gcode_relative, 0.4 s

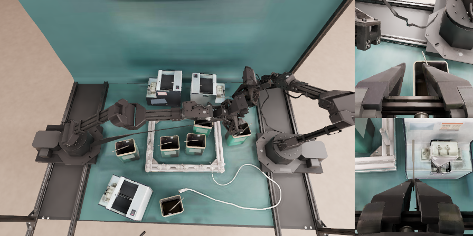R 239 -256 128, 3 69 -72, 100 -4 0, 1. L 97 -274 169, 17 -82 -55, -98 -21 0, 23. Camera -315 4 979, 45 1 -89, 4 -100 1

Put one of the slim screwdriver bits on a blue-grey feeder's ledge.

T1 G91 G1 X0.5 Y0.2 Z-19.1 A0.0 B0.0 C0.0 S0.0
T2 G91 G1 X0.0 Y0.0 Z0.0 A0.0 B0.0 C0.0 S23.4
